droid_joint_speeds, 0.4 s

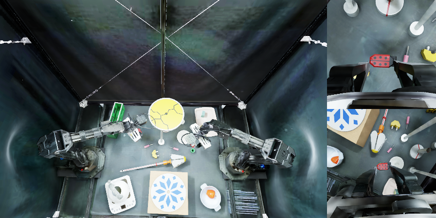R joints -32 -18 34 24 65 -69, 88 -184 176, -21 34 -92, 87 49 -1, 40. L joints 26 -10 33 4 42 -12, 168 151 133, 21 -34 -92, -83 -56 2, 40. Camera -204 -2 1250, 43 0 -90, 1 -100 1

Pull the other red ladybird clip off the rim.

[0.34, -0.21, 0.41, -0.17, -0.48, 0.78, 1.00, -0.27, -0.06, 0.37, -0.09, -0.33, 0.24, 1.00]
